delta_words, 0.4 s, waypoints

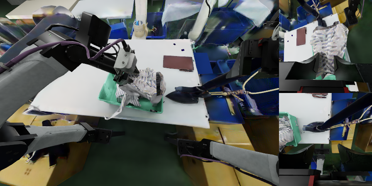R 362 273 188, 5 90 44, 100 -2 -9, 87. L -29 302 208, 86 50 -12, -28 25 -93, 43. Camera 567, -5 91 42, 100 6 0

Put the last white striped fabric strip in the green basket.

R right 0 L left 2 down 23 away 1 tipaway 2 tipleft 3 close 39
